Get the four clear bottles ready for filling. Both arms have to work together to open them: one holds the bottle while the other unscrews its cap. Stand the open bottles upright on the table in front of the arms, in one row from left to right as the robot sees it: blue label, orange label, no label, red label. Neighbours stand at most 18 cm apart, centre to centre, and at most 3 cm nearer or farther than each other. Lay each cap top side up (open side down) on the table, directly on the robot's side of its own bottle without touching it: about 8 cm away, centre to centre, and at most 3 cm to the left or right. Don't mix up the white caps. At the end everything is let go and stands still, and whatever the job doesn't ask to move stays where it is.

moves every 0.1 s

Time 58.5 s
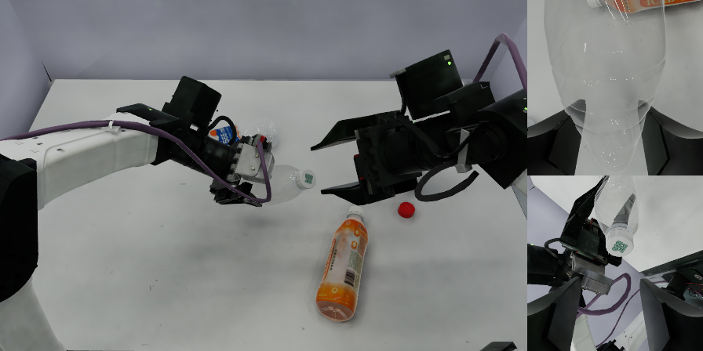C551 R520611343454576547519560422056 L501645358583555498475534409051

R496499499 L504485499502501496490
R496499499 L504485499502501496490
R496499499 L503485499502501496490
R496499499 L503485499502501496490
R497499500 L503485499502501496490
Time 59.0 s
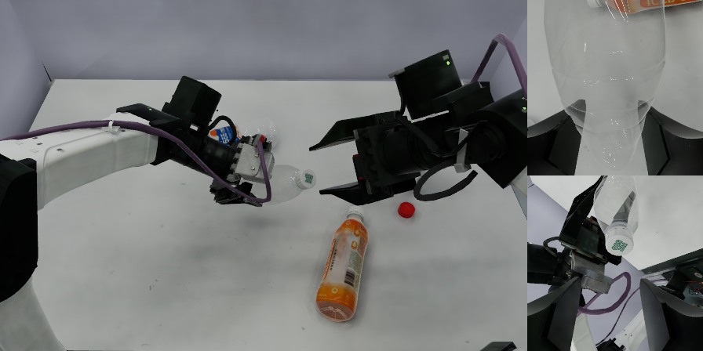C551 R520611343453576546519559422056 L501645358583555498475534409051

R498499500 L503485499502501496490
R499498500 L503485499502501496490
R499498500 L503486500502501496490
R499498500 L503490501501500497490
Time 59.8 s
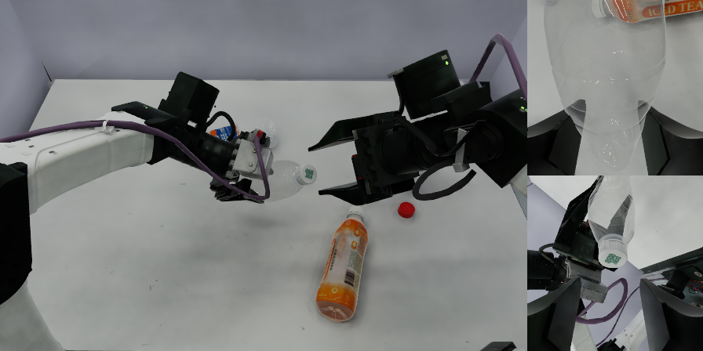C551 R519611343452576545519559422056 L502641357585552498476536410051

L500499502
R500498500
R500498500 L501499502
R500498500
R500498500 L501499502
R500498500
R500498500 L500499502
R495504503
R491509505
R490512506
R491516506
R494517506
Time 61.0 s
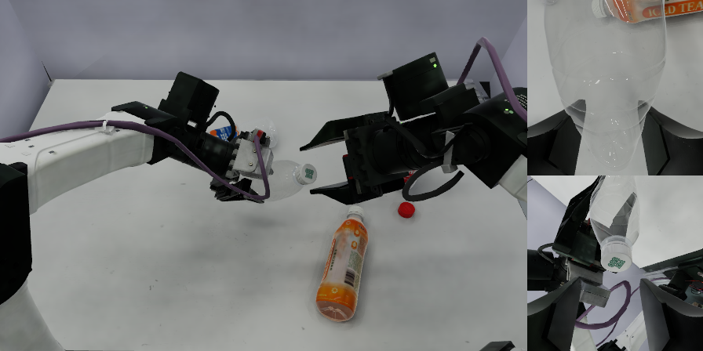C551 R516612344451575545519560422056 L502641357585552498476536410051

R495516506
R495515506
R496514505
R496514505
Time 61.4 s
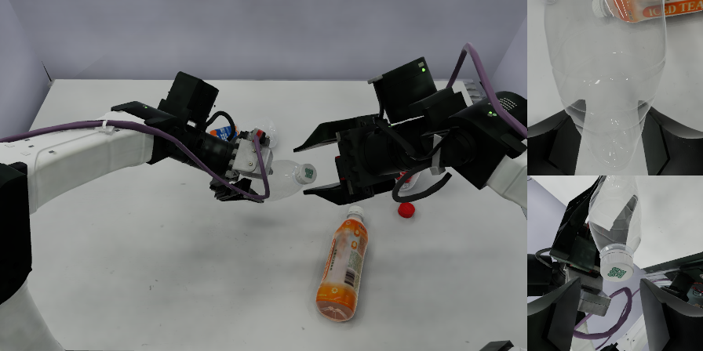C551 R515614346450574545519560422056 L502641358585552498476536410051

R497515505
R498514504
R500512503
R501510502
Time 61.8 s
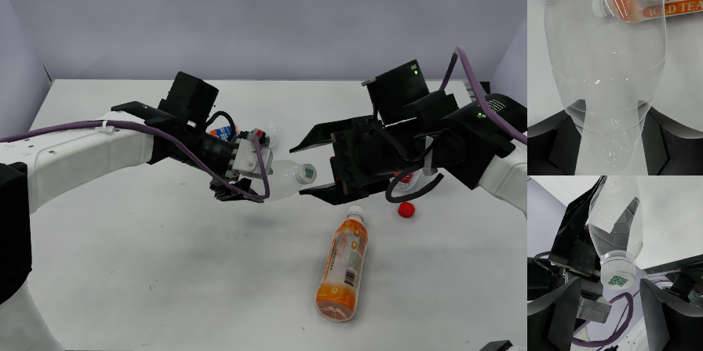C551 R513615347450574545519560422056 L502641358585552498476536410051

R502509501
R502509501
R502510500
R503510500499502498500
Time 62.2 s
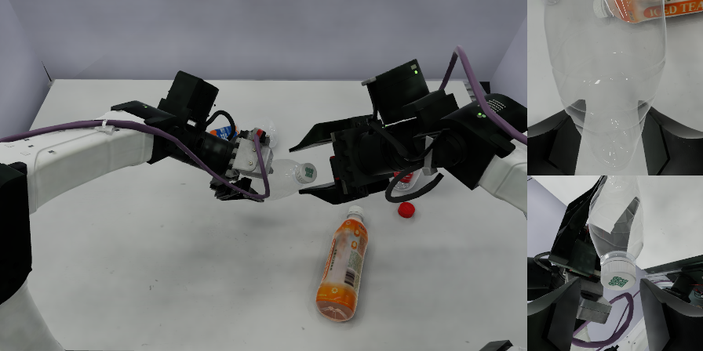C551 R513615347450574545519560422056 L502641358585552499476536410051

R503510500499502498500
R503510500499502498500
R503509500
R503508500
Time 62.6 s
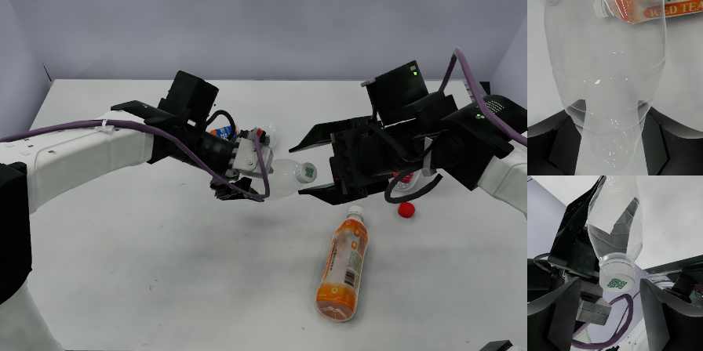C551 R513616347450574545518560422056 L502641358585552499476536410051

R503508500
R503508500
R503508500
R503508500
R503508500
R503508500
R502505500
R501502500
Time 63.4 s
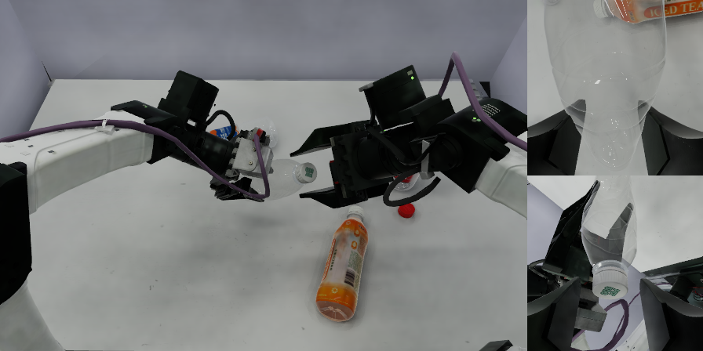C551 R514618347451575544519559421056 L502641358585552499476536410051

hold
hold
hold
R503500501
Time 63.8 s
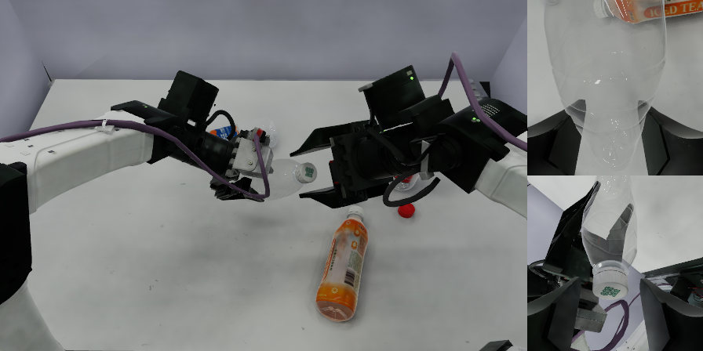C551 R514618347451575545518559421056 L502641358585552499476536410051

R504500501
R504499500500500500489
R504499500500500500489
R503498499500499500492
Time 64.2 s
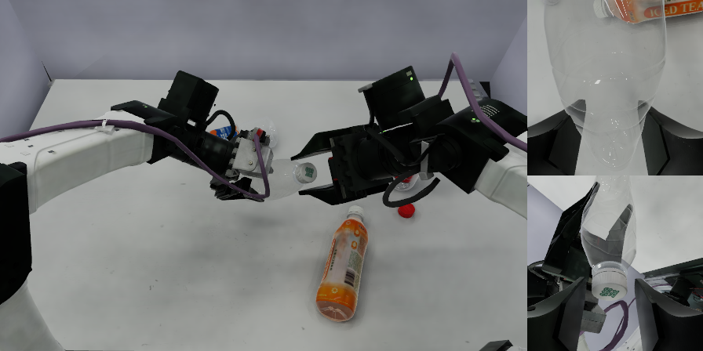C551 R514618347452575545519559421046 L502641358585552499476536410051

R502498499
R502499499
R502498499
R502499499500499500492
R502500499500499500492
R502500499500499500460
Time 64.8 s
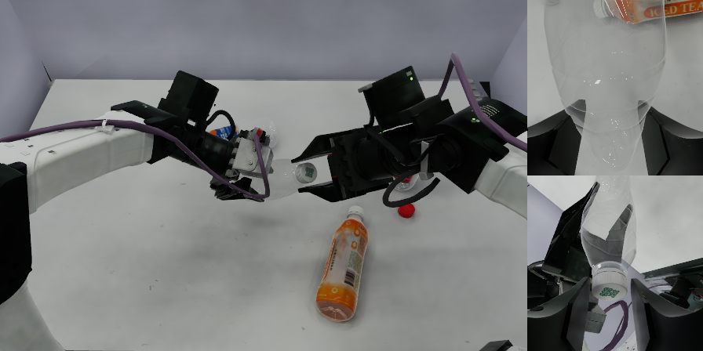C551 R514618347452575545519559421034 L502641358585552499476536410051

R502500499500499500461
R502499499500499500471
R502499499500499500471
R502500499500499500471
R502499499512482489490
R502499499524464479490
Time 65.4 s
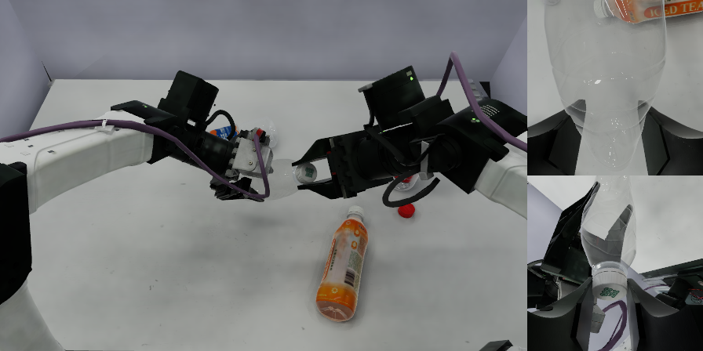C551 R514618347451575545524561425029 L502641358585552499476537410051

R502499499534448469490
R502499499540439463490
R502499498543435460490
R504499498544434459490 L501501498
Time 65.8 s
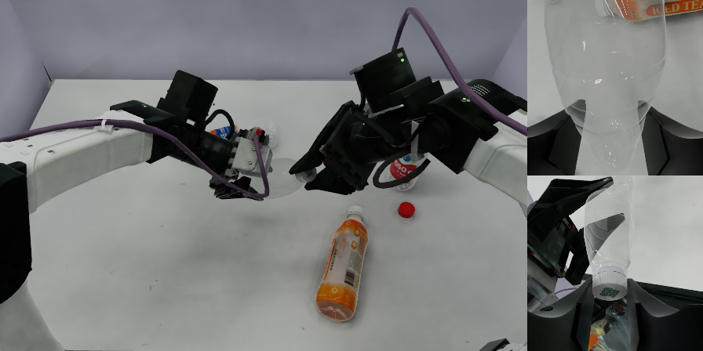C551 R513618347450574545571565473029 L501641358585552499477537410051

R504499498545433458490 L500503499
R504499499545433458490 L500504499
R504499499544433458490 L499505500
R505499500544433458490 L498506501
